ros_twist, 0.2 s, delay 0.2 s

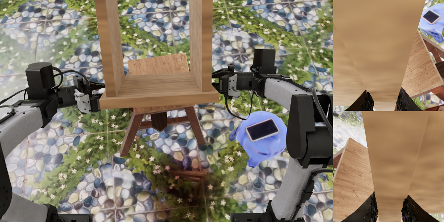R 434 -139 544, 15 97 -21, 72 4 69, 25. L 379 163 581, 36 -87 -32, -72 -4 -69, 25. Camera -4 -7 1288, 41 -1 -91, 0 -100 1

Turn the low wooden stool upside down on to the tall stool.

right_twist: {linear: {x: 0.031, y: 0.004, z: -0.044}, angular: {x: 0.03, y: -0.19, z: 0.00}}
right_gripper: {position: 0.000}
left_twist: {linear: {x: 0.023, y: 0.001, z: -0.034}, angular: {x: 0.02, y: -0.20, z: 0.02}}
left_gripper: {position: 0.000}
